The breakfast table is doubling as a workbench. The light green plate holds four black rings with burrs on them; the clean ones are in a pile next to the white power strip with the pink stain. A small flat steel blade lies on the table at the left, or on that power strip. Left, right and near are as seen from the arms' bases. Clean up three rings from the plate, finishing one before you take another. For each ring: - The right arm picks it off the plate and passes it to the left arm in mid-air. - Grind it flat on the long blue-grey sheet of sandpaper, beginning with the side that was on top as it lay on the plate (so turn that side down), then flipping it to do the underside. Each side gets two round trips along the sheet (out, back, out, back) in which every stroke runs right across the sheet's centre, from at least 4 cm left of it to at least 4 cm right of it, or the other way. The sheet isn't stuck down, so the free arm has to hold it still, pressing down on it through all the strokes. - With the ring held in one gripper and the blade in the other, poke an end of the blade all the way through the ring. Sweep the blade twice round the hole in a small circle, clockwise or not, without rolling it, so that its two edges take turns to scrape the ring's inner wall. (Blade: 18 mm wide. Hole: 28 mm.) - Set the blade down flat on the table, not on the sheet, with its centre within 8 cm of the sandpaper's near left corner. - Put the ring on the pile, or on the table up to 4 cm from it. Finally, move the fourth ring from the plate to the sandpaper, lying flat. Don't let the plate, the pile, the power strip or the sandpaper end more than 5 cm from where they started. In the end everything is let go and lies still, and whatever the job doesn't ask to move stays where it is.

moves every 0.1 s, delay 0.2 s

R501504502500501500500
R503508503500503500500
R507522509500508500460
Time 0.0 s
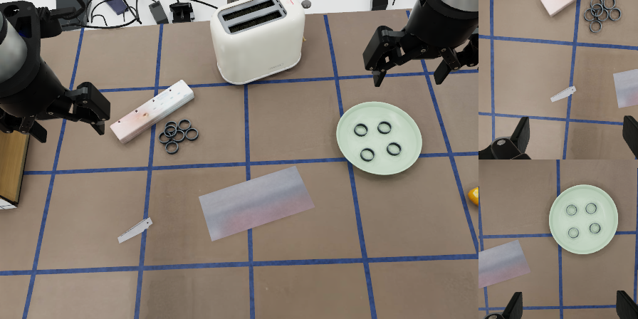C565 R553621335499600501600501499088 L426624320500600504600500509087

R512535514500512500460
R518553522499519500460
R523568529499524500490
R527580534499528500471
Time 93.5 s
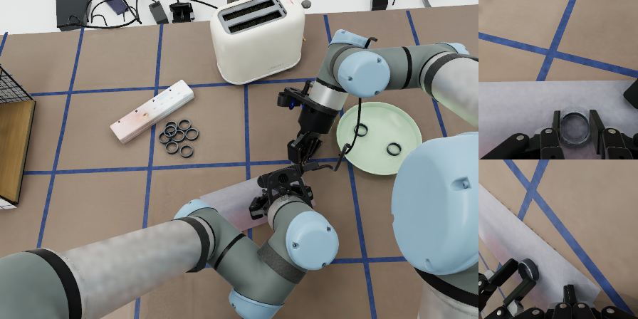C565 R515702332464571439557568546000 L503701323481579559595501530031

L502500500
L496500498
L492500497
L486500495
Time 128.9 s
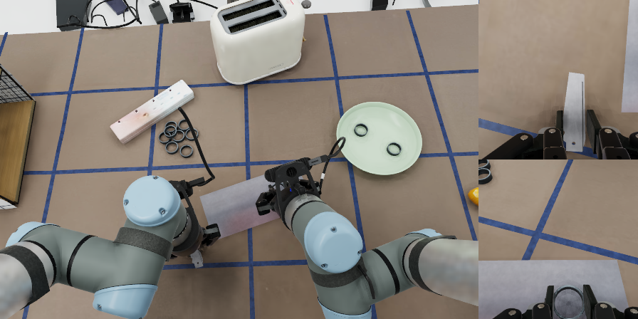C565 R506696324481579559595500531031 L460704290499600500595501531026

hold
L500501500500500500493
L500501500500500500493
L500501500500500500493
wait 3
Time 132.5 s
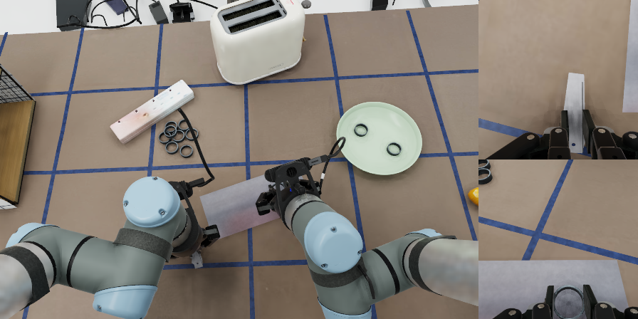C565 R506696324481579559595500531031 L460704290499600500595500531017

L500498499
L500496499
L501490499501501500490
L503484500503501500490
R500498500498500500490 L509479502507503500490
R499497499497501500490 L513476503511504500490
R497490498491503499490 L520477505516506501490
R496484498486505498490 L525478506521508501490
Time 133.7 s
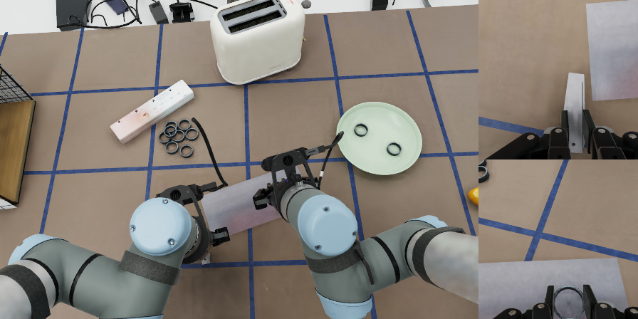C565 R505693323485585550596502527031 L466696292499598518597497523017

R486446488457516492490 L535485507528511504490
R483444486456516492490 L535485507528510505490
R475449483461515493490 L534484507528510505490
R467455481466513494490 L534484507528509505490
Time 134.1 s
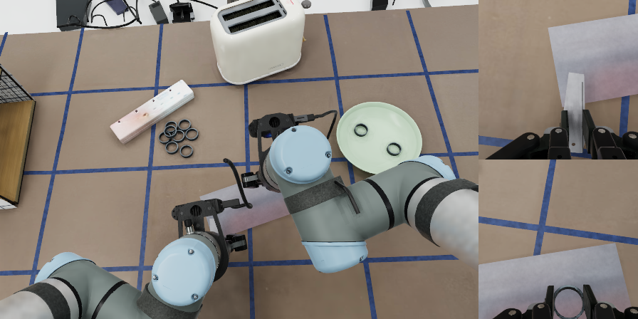C565 R502683322493597522599503515031 L474692293499592540599496513017

R463470479474510496490 L531483509525508505490
R460482478482506497490 L527482510523507505490
R466492481489504498490 L521482511517505504490
R472500483494502499490 L516483512513504503490
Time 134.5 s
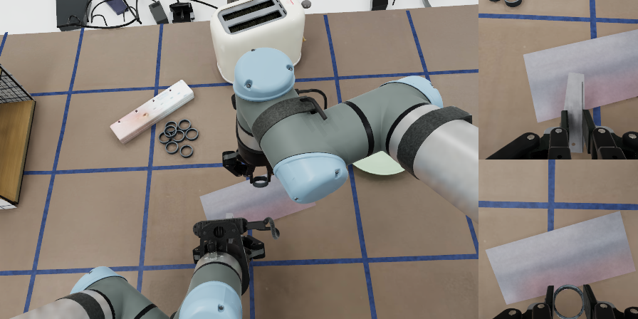C565 R494671318499600492600501502031 L483688296499578562600498504017

R481503487497501499490 L511486510508503502490
R488504491 L507489509505502501490
R493504494 L504493506503501501490
R496503496 L502496504
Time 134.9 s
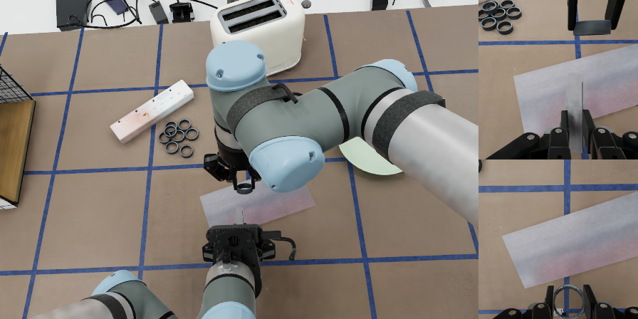C565 R488671314500599487600500501031 L486685298499572569600500501017

R498502498 L501497503
R499502499 L501498502
R499502499
R500502499
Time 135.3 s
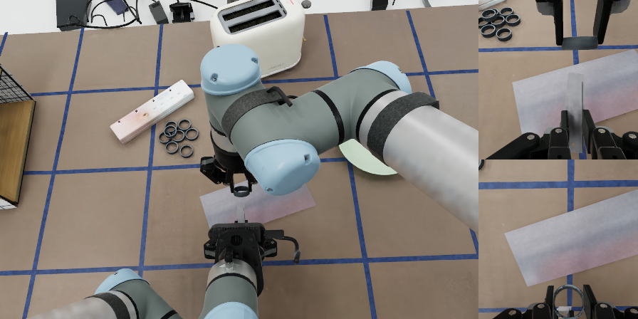C565 R487671313500599487600500501031 L487684299499571571600501500017

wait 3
L500499501
L500498503
L501493508
L501488514
L501483519
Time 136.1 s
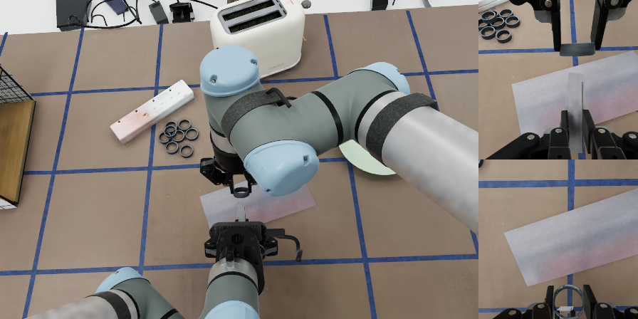C565 R487672313500599486600500501031 L487683299499571571600501500017

L501479523
L501481522
L501485521
L502490515
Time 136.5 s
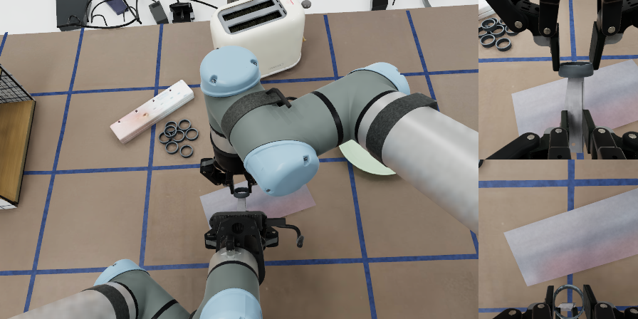C565 R487672313500599486600500501031 L487680303499571571600501500017

L503494510
L503496505
L504496502
L503496499
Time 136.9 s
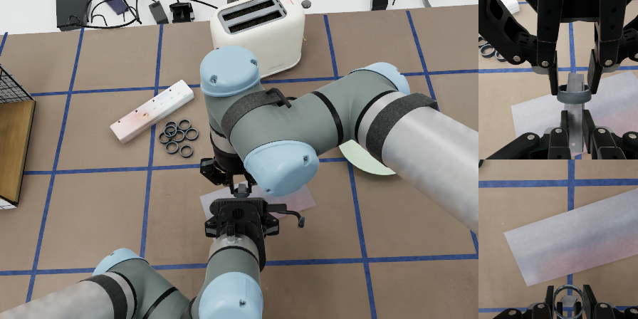C565 R487672313500599486600500501031 L488677307499571571600501500017

L503496498
L501495497
L500495496
L497495496
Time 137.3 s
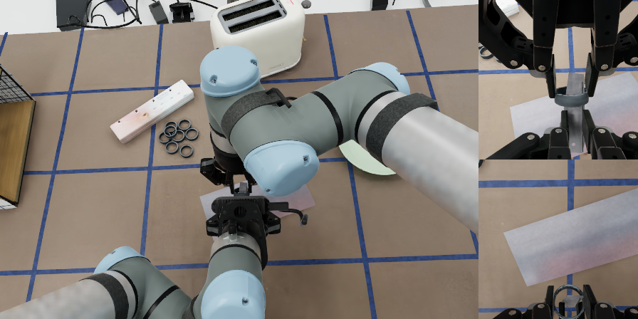C565 R487672313500599486600500501031 L488677307499571571600501500017

L495496497
L493498497
L492499499
L492501501
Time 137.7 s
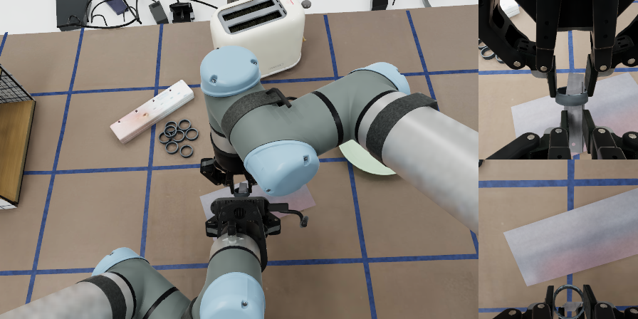C565 R487672313500599486600500501031 L488675307499571571600501500017

L493502502
L495503503
L496503503
L499504504
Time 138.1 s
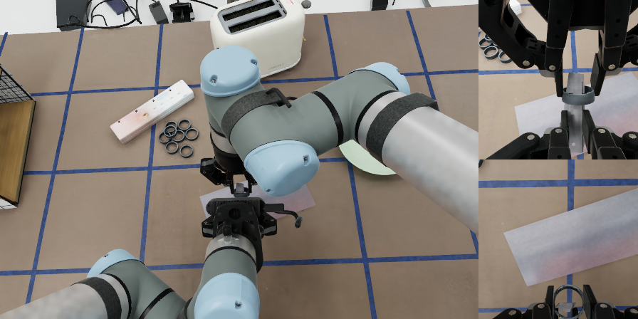C565 R487672313500599486600500501031 L487675307499571571600501500017

L500505504
L503504503
L505503503
L506501502
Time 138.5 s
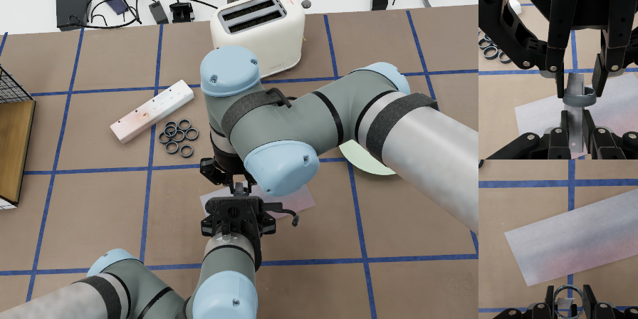C565 R487672313500599486600500501031 L486676307499571571600501500017

L507501500
L506499498
L506498497
L504497496
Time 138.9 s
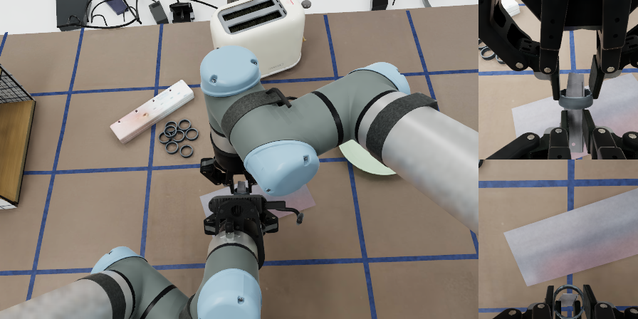C565 R487672313500599486600500501031 L488677308499571571600501500017

L502496496
L500496496
L498495496
L496496497
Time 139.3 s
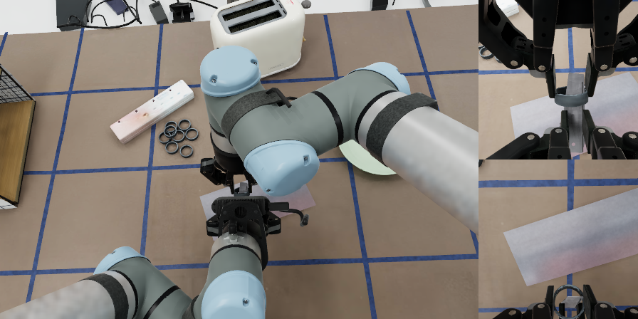C565 R487672313500599486600500501031 L489676307499571571600501500017

L494498497
L493499499
L492500500
L492501502
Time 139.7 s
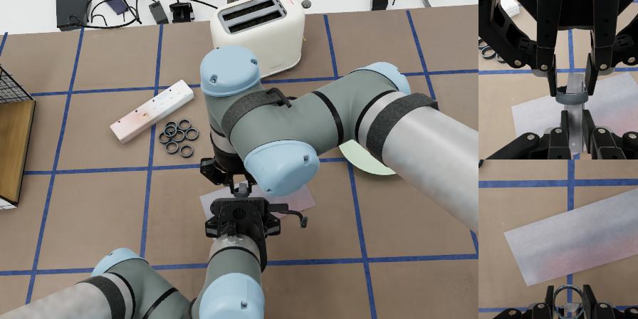C565 R487672313500599486600500501031 L488675306499571571600501500017

L493502502
L496503503
L498504504
L500505504
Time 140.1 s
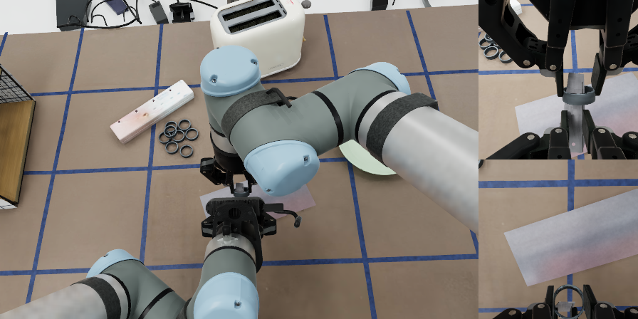C565 R487671313500599487600500501031 L487675307499571571600501500017

L502505504
L504504503
L506502502
L507500500
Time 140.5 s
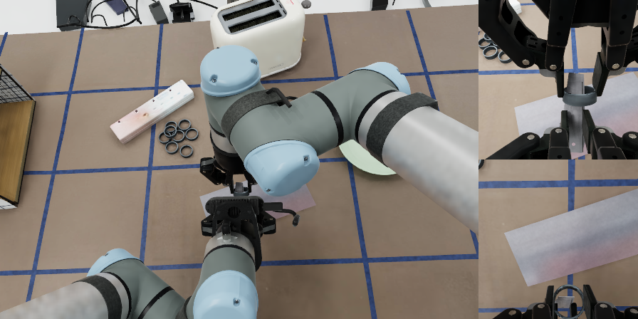C565 R487671313500599487600500501031 L486676308499571571600501500017

L507499499
L506498498
L504497497
L502497497
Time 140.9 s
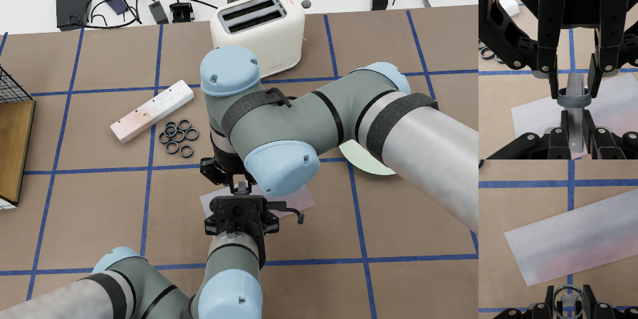C565 R487671313500599487600500501031 L488677308499571571600501500017

L500497497
L498497498
L496498499
L496500499
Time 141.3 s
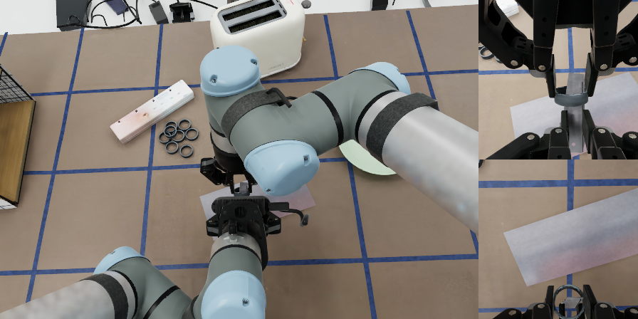C565 R487671313500599486600500501031 L489676307499571571600501500017

L495501500
L496501500
L497501500
hold
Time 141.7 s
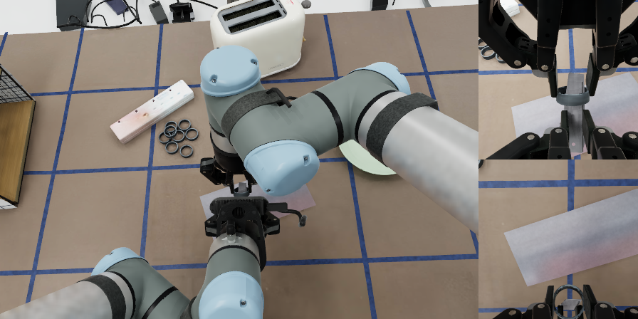C565 R487672313500599487600500501031 L488676307499571571600501500017

hold
hold
hold
hold
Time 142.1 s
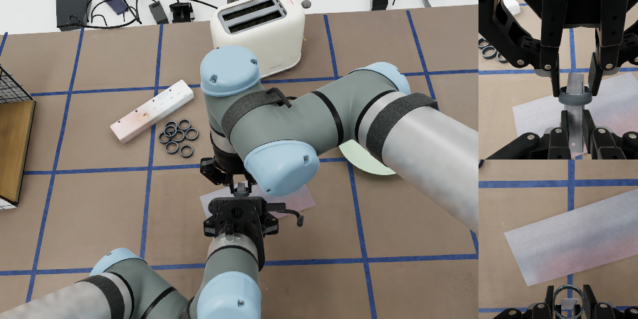C565 R487672313500599487600500501031 L487676307499571571600501500017

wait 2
R500499501 L501501499
L501502498
R500497503 L501506493
R500495505 L501511489
R499494508501499501490 L499517483499500500490
R498493511501498501490 L497522479498499500490
R494497517504492503490 L489523475495498499490
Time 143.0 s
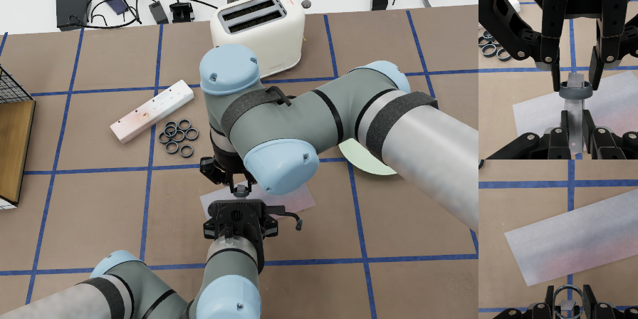C565 R487671314500599486600500501031 L487677306499571571600501500017

R491500521506487505490 L481523474492497499490
R484507529510479509490 L468521473487495498490
R479512534514473512490 L458517474483493497490
R475518539517466515490 L449515475479492496490
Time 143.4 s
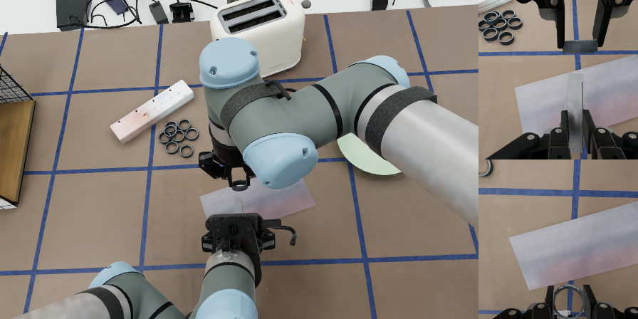C565 R486670317499599489600502506031 L485682300499573568600500501017

R472522542519462516490 L443513475476491496490
R470524544521459517490 L444513477474490496490
R469525544521458518490 L447514479473490496490
R469526545522457518490 L457516483473490495490
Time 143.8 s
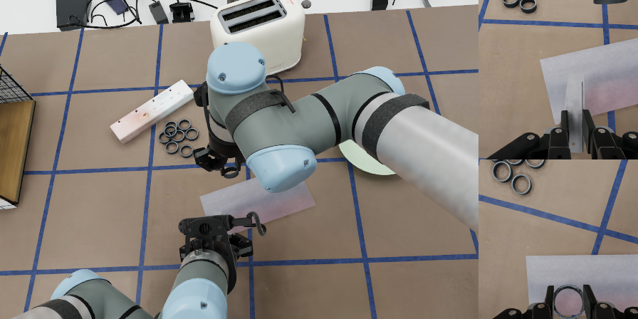C565 R480674326489599500594511533031 L474686295497583556600498508017

R469526544522457518490 L466518487473490495490
R469526544522457518490 L478521492473490495490
R468526544522457518490 L486522497473490495490
R469526544522457518490 L492524499474490496490
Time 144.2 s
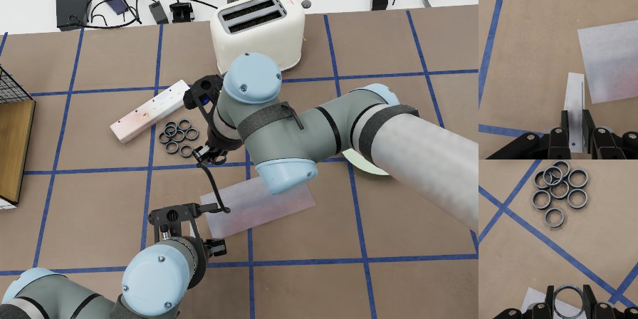C565 R473680337472595510574515565031 L462690290496594535599498517017

R469526543522458518490 L496526501475490496490
R472529540520462517490 L498527501478491497490
R475532535518466515490 L499527501482493497490
R481534527514475511490 L499525501487495498490
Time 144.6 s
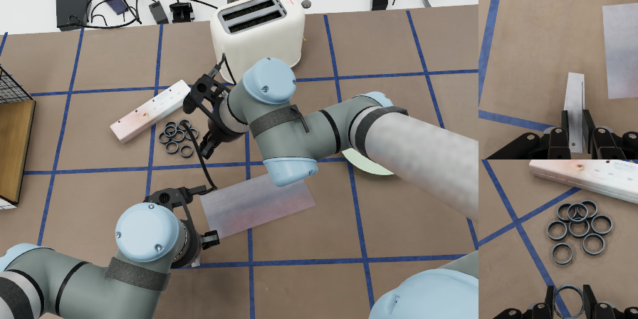C565 R465687348453587513544510589031 L460696290498599514597499525017

R486535520510481508490 L500522501491497499490
R492531512506488505490 L500516501495498499514
R495527507504493503490 L500511501497499500509
R498519504502497502490 L500507501499499500509
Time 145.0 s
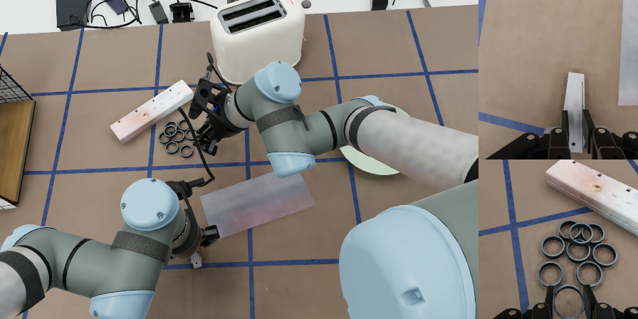C565 R460695355442581511521502598031 L460702290499600501596500530017

R499513502 L500504501500500500509
R500507501 L500502501
R500504501
hold
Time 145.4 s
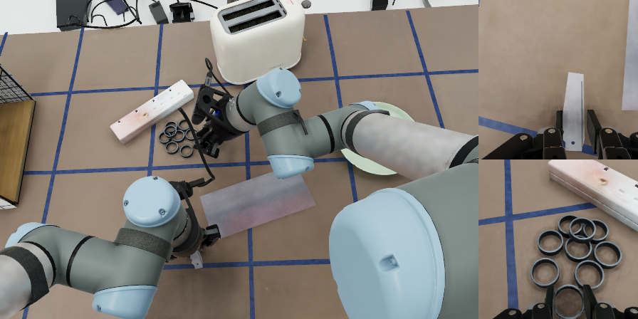C565 R459700356440579510517500599031 L460703290499600500595501530026

hold
hold
hold
hold
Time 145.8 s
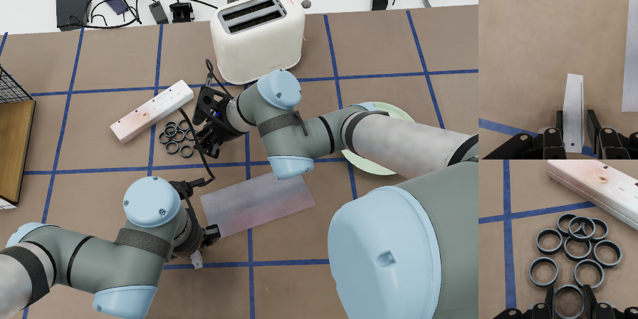C565 R459701356439579511517500599031 L460704290499600500595500530026

hold
R500499500500500500514 L500497500
R500499500500500500510 L500494500
R500499500500500500510 L500485500
R500498500500500500510 L500475500
R500492500500500500509 L501465501
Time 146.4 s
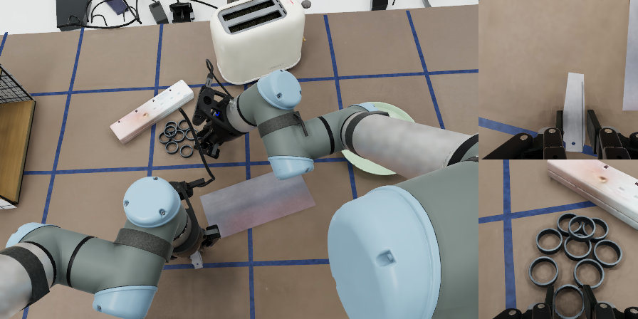C565 R459701356439579511517500599032 L459704290499600500595501530026

R500487500 L501457501
R503477500501497500500 L501458501
R506469500502495499500 L501461501
R518467499504488499500 L500471501
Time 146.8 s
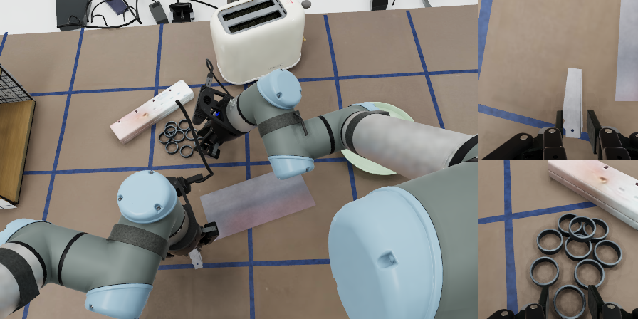C565 R459700356440579510517500599041 L459695290499600500595501530026

R528466499507481498500 L500479501
R543473497510472497500 L500487501
R555479496512464496500 L500492501
R564485495514458495500 L500495501
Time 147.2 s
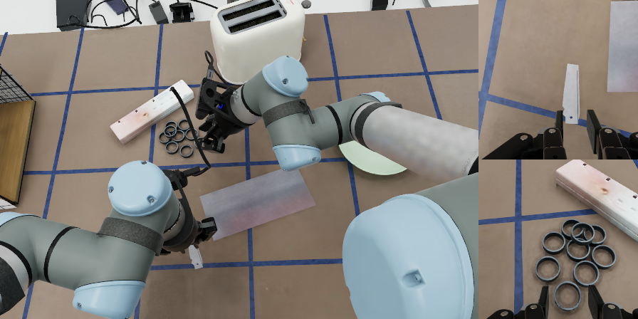C565 R464692355440580506506497600041 L459689290499600500595501530026

R570489494515454495500 L501497501
R574491494516452495500 L501498501
R576493494517450495500
R577493494517450495500
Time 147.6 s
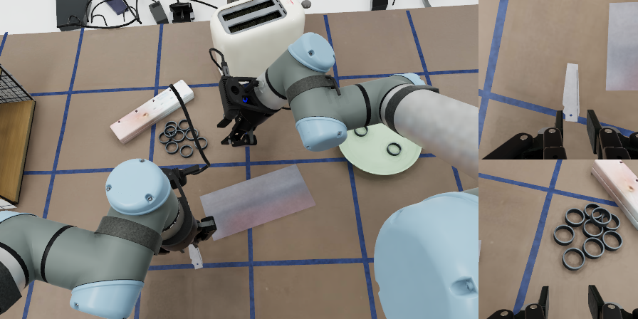C565 R478690354443582496476487596041 L459688290499600500595501530026

R577494494517449495500
R578494494517449495500
R578494494516449495500
R578494494516450495500
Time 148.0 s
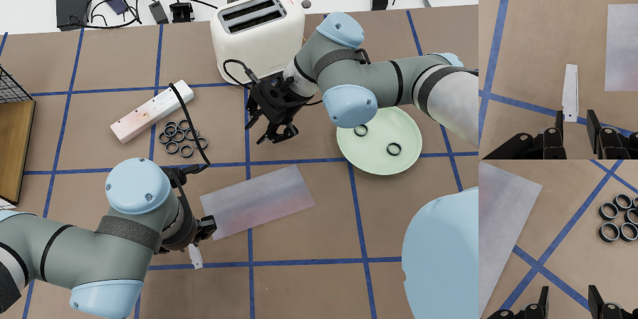C565 R496689353450586485438477575041 L460687290499600500595501530026

R578494494516450494500
R578494495517450494500
R579494495517449494500
R579495495517449494500
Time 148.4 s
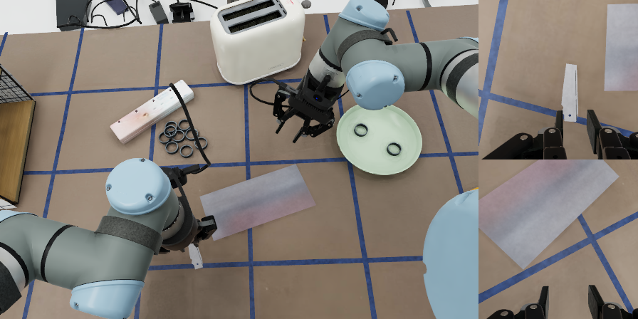C565 R515688351462590479412473540041 L460687290499600500595500530026

R579496494516449494500
R579496495516449494500
R578495495516450494500
R578495496516450494500
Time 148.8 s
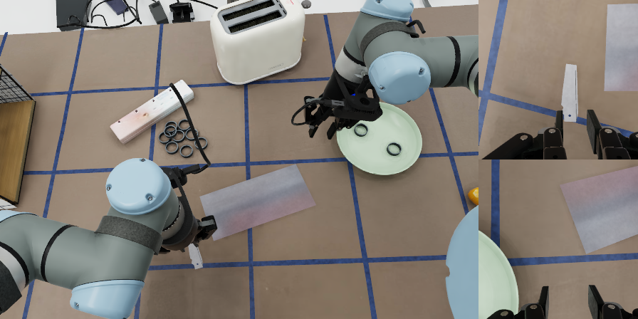C565 R533687350476595479403475496041 L460688290499600500595501530026

R578495496517450494500
R577496496517450494500
R577496496517450494500
R570501496515455494500
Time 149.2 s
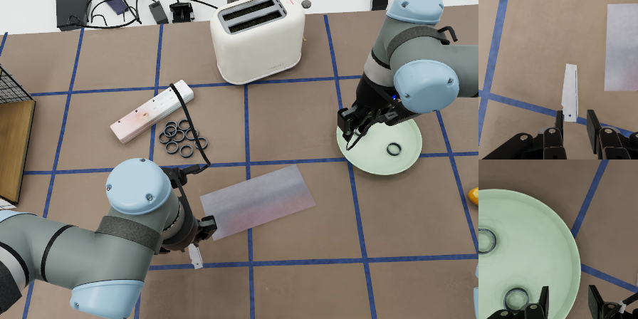C565 R552686348488598485413482454041 L460688290499600500595501530026

R563506496513459494500
R549511497510469495500
R537515498508476496500
R524514499505485498500
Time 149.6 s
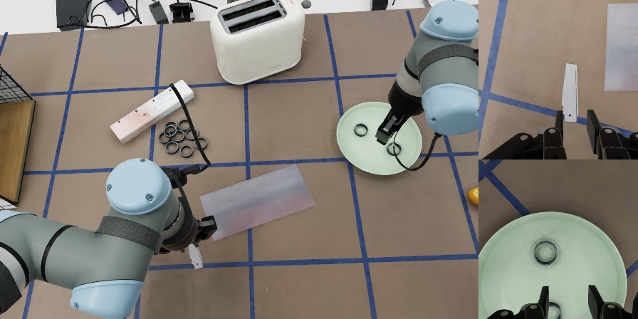C565 R569686347497600495437494423041 L460688290499600500595501530026

R514513500503491499500
R508508500502495499500
R504506500
R502504500
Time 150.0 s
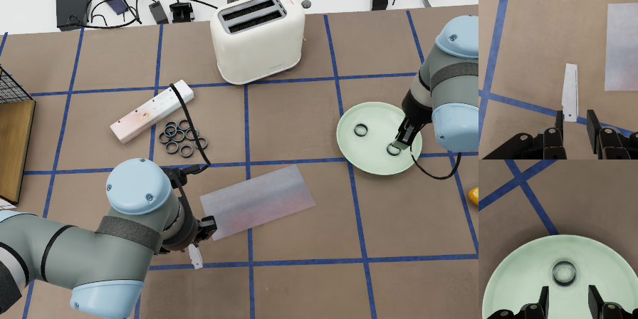C565 R576690347500600499449499414041 L460688290499600500595501530026

R501502500
hold
hold
hold
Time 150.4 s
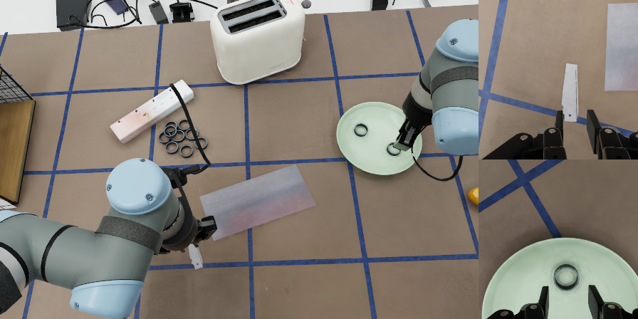C565 R577691347500600500451500413041 L460688290499600500595501530026

R500504500
R500506500
R500513500
R500520500499500500500
R500526500
R500530500
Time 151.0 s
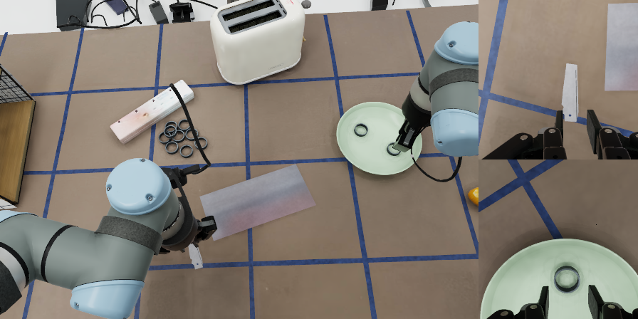C565 R577692347500600500451500413041 L460688290499600500595501530026

R500527500
R500523500
R500516500
R500511500
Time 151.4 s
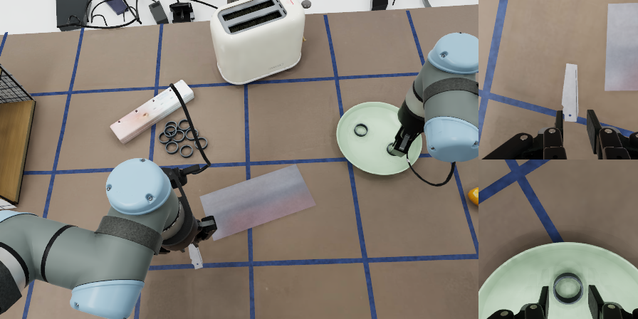C565 R577699347500600499451500413041 L460688290499600500595501530026

R500506500
R500503500
hold
hold
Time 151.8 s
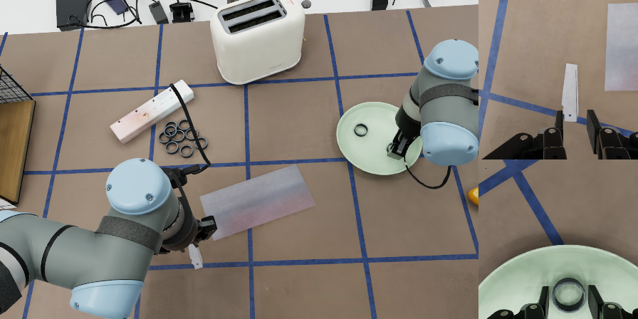C565 R577702347500600499451500413041 L460688290499600500595501530026

hold
hold
R500500500500500500460
R500500500500501500460
R500500500500500500460
